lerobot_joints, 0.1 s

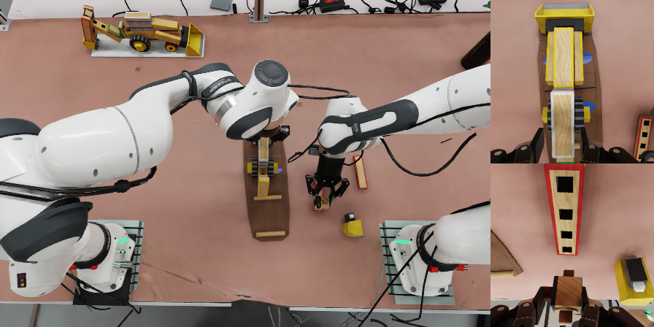R joints -3 18 46 -143 26 122 29, 135 -203 84, -72 8 -69, -10 -99 -1, 43. L joints -83 17 25 -109 -9 124 -53, 300 -9 210, -1 0 -100, -2 -100 0, 44. Camera -49 27 1057, 31 3 -95, 0 -100 -3
{"right_j1.pos": -2.9, "right_j2.pos": 17.8, "right_j3.pos": 45.9, "right_j4.pos": -143.4, "right_j5.pos": 26.5, "right_j6.pos": 121.9, "right_j7.pos": 29.4, "right_grip.pos": 48, "left_j1.pos": -83.2, "left_j2.pos": 17.1, "left_j3.pos": 25.2, "left_j4.pos": -109.0, "left_j5.pos": -9.2, "left_j6.pos": 123.5, "left_j7.pos": -53.4, "left_grip.pos": 50}

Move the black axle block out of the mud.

{"right_j1.pos": -1.4, "right_j2.pos": 18.5, "right_j3.pos": 45.8, "right_j4.pos": -143.2, "right_j5.pos": 25.1, "right_j6.pos": 123.6, "right_j7.pos": 31.3, "right_grip.pos": 3, "left_j1.pos": -83.2, "left_j2.pos": 17.1, "left_j3.pos": 25.2, "left_j4.pos": -109.0, "left_j5.pos": -9.2, "left_j6.pos": 123.5, "left_j7.pos": -53.4, "left_grip.pos": 50}
